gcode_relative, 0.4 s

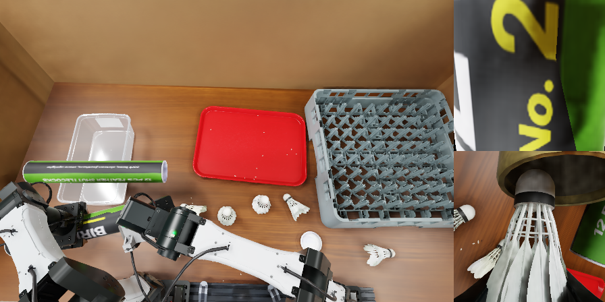R 199 223 198, 34 34 -88, 81 36 46, 40. L 161 448 134, 0 -7 -100, 98 19 -2, 68. Camera 75 54 891, 41 0 -91, 3 -100 1

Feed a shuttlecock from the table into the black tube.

T1 G91 G1 X-3.8 Y23.3 Z-7.2 A0.0 B-0.2 C0.0 S36.5
T2 G91 G1 X0.0 Y0.0 Z0.0 A0.1 B-0.1 C-0.1 S27.5
